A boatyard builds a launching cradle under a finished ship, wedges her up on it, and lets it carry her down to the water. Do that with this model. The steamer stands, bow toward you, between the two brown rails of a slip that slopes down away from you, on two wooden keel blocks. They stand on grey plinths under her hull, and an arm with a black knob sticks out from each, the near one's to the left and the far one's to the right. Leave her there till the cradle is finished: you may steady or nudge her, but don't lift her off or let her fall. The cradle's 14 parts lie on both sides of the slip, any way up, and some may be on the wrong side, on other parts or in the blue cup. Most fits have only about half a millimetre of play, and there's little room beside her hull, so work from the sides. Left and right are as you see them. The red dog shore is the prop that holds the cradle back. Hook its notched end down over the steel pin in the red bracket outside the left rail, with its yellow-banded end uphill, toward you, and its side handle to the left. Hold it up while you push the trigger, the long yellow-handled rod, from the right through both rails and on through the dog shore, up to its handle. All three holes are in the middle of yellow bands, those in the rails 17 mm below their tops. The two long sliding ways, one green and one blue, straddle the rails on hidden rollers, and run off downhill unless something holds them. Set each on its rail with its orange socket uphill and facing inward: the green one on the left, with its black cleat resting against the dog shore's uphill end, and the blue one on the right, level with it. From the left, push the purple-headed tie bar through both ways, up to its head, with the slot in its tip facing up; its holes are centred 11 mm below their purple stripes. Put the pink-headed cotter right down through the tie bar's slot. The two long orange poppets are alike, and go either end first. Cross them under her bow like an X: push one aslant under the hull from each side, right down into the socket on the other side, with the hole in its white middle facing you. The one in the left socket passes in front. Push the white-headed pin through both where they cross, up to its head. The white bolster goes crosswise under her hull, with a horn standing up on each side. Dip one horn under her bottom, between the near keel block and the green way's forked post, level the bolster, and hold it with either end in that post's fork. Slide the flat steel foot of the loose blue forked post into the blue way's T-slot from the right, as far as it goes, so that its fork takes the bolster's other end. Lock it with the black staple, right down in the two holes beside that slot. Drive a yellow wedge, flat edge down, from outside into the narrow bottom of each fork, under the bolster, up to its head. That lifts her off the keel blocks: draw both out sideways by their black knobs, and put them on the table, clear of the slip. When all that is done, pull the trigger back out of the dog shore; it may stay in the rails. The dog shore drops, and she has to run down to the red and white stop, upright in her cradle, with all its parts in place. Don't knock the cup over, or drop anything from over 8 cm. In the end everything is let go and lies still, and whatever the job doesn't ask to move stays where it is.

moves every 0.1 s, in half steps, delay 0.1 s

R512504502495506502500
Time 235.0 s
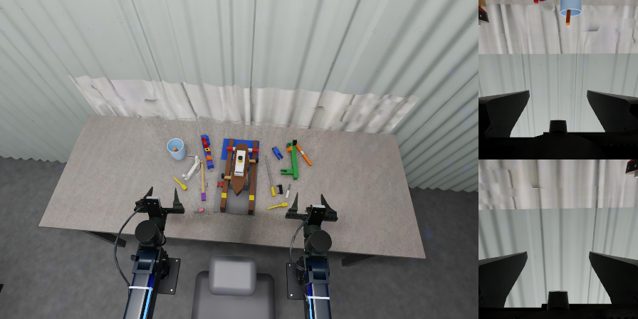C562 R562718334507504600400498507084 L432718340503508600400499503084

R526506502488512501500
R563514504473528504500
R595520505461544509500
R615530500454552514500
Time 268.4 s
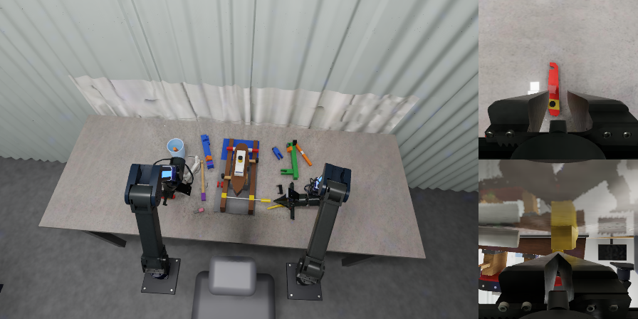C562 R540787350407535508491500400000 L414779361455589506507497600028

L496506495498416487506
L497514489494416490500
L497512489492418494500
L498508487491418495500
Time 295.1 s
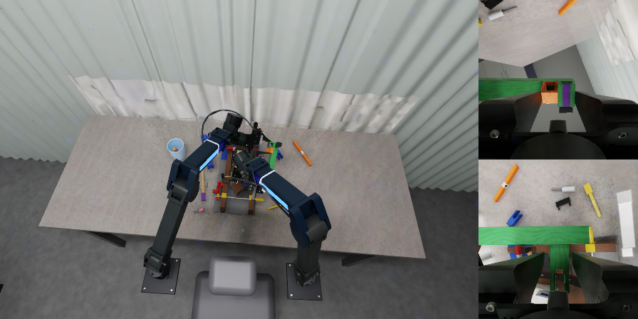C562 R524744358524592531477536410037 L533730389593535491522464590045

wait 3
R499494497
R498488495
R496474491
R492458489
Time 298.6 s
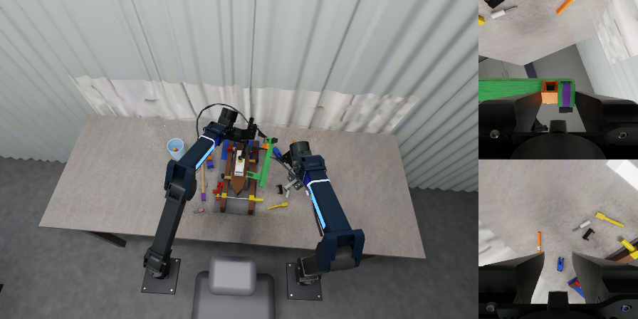C562 R566726352525593528418536455037 L526723391593536491523464590045

R598484457520558518500 L412412491496500500490
R596484451523560517500 L420422480488500501490
R592484442526560516500 L442456476468490508490
R587484438526560514500 L455484478451480515490
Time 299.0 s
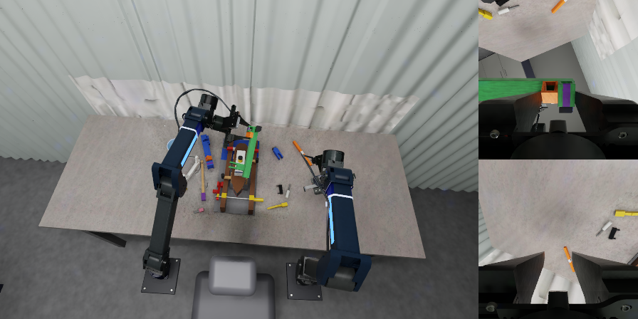C562 R585723342528591529405531494037 L510708393593537493520466592045

R582484431527562512500 L466516482436468523490
R578486426528562511500 L469530486429460528490
R570486419532564508500 L468532488429454528490
R565486417533564506500 L469532486429450528490
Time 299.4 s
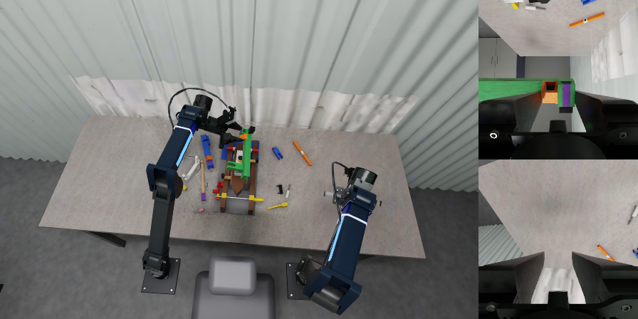C562 R601721327535589530410522538037 L504710390588546495503504600045

R556486416532562504500 L466530487431448527490
R549488417530560503500 L466528487434446526490
R537490427529552502500 L465530486435446524490
R528490438525544500500 L461530484437444525490
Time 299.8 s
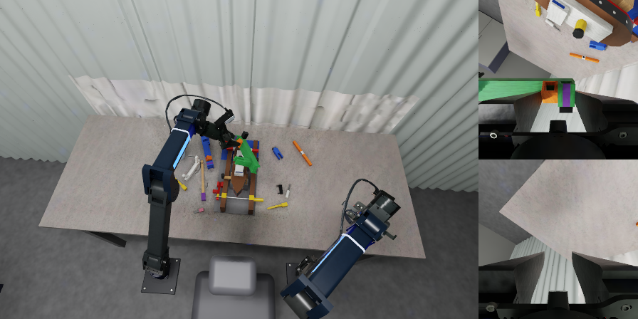C562 R611719310546584530434510574037 L499717387580560499469543585045

R518490462520530497500 L458530480439440524490
R511492479514518496500 L458530477439438524490
R507494495508506498500 L473514488465460515490
R506494501 L486502497487482507490
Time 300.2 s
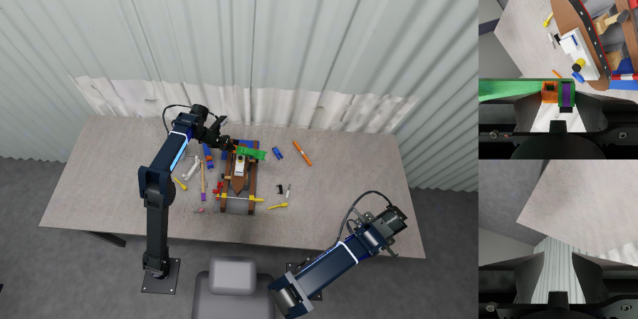C562 R613718302551581528449503586037 L493723384571571501438562548045

R504494505 L493494501
R504494505 L495492502
R504494505 L495494502
R504494505 L495494502
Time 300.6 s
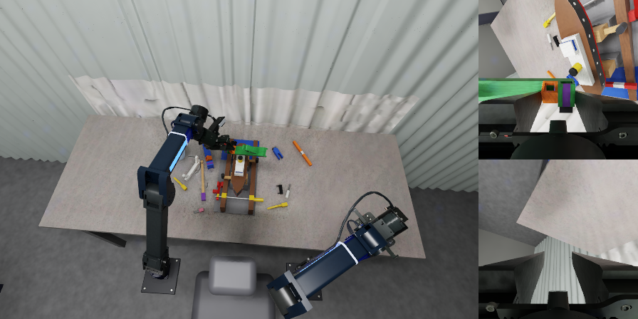C562 R613718302551581528449502586037 L492724384569572501434563542045

R503496504 L497494501
R501496503
R502498501
hold
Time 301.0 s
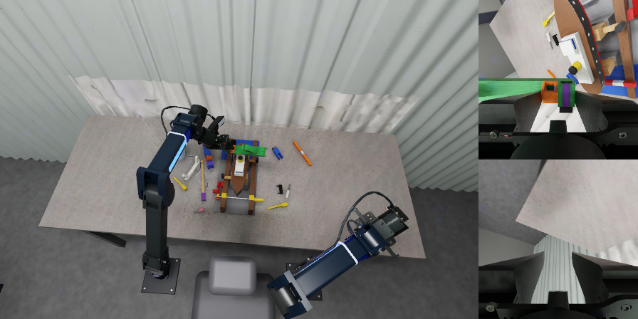C562 R614718302552580529449501586037 L491723384569572502434562542045

hold
L484514492479478509490
L466526482459454517490
L444536477448436525490
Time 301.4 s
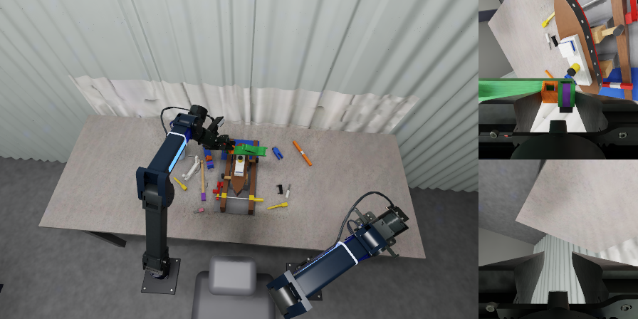C562 R614718302552580529449501586037 L490724383567574502430562535045

L434538476447430526490
L427538475450428526490
L424540473450426526490
L421538469454426527490
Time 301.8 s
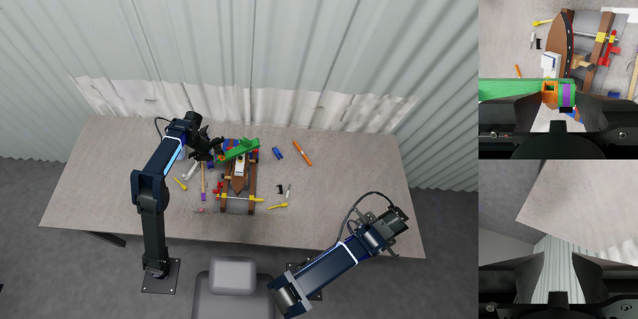C562 R614718302552580530449501586037 L478731378553585502417553484045

L419538466455424528490
L420534459457424529490
L420532459461422531490
L418532454462422532490
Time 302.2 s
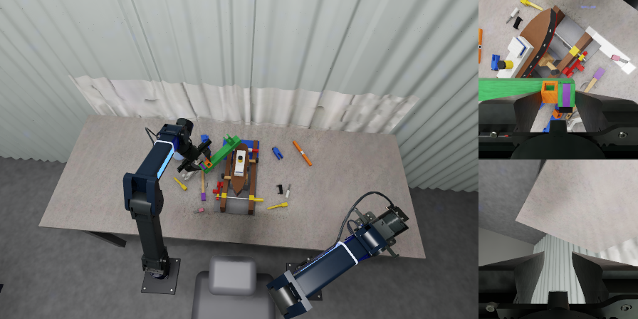C562 R614718302552580529449501586037 L464737371538592500429529437045

L416532449464422533490
L416530446465422536490
L416528444469422538490
L449540455475436534490
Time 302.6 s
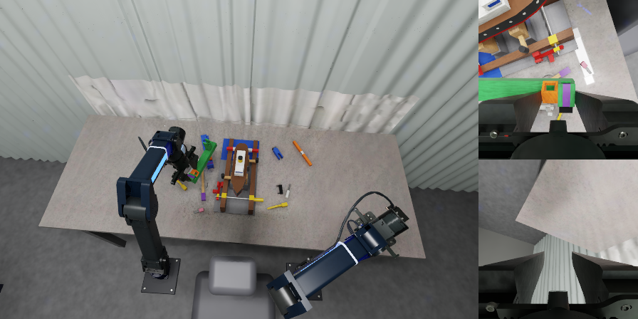C562 R614718302552580529449501586037 L452741363525597495457506410045

L478550465482450529490
L526570482490470519490
L553584494495484513490
L566588495497492510490
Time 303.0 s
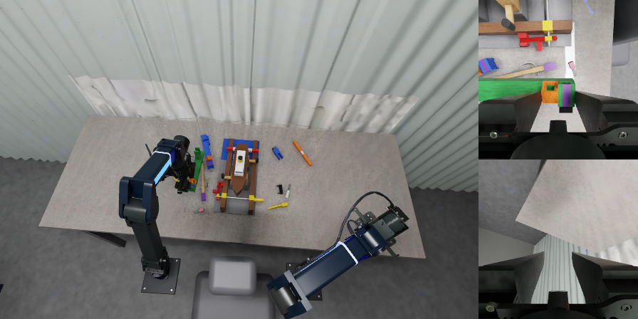C562 R614718302552580529449501586037 L452751356515598489488491401045

L564584491498494508490
L551572484498496508490
L542564484498496508490
L523542487500496509490
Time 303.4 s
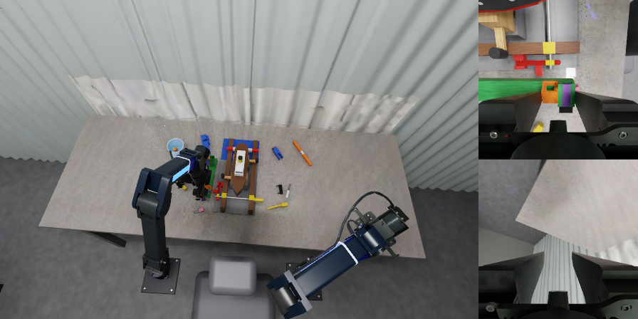C562 R614718302552580529449501586037 L466765355515598489488491401045

L507530490499496511490
L492516494499496511490
L485512494499496511490
L482508495499498511490
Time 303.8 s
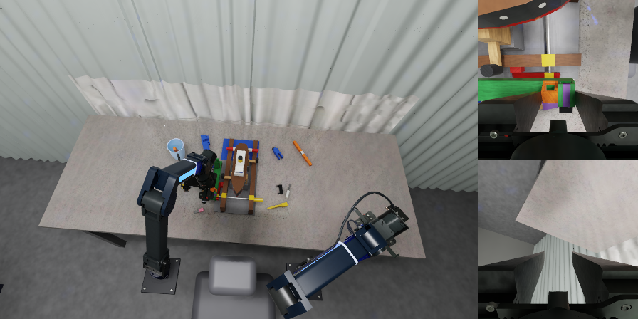C562 R614718302552580529449501586037 L470769354515598490489491401045

L482508495497498510490
L482508495499498511490
L482506495499498511490
L484506496497498510490
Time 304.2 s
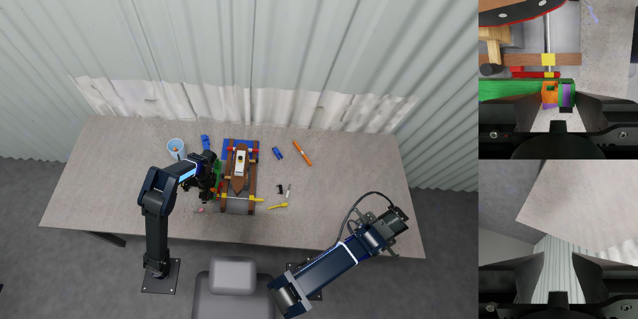C562 R614718302552580530449501586037 L469770354514599490489491401045

L490504497497498505490
L496502498
hold
hold
